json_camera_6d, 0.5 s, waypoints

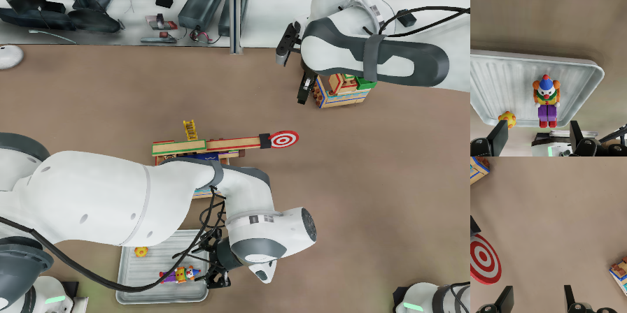R 201 -182 834, 0 45 89, 38 -83 42, 55. L -101 289 766, -71 45 54, 19 87 -46, 66. Camera 904, 1 -45 -89
{"right": {"position": [0.201, -0.182, 0.834], "rotation": [-0.924, -0.340, 0.176, 0.383, -0.825, 0.416], "gripper": 0.055}, "left": {"position": [-0.101, 0.289, 0.766], "rotation": [0.679, 0.225, 0.699, 0.190, 0.866, -0.463], "gripper": 0.066}}

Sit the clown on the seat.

{"right": {"position": [0.201, -0.181, 0.835], "rotation": [-0.924, -0.342, 0.173, 0.383, -0.823, 0.420], "gripper": 0.056}, "left": {"position": [-0.100, 0.295, 0.771], "rotation": [0.689, 0.220, 0.690, 0.196, 0.861, -0.470], "gripper": 0.066}}
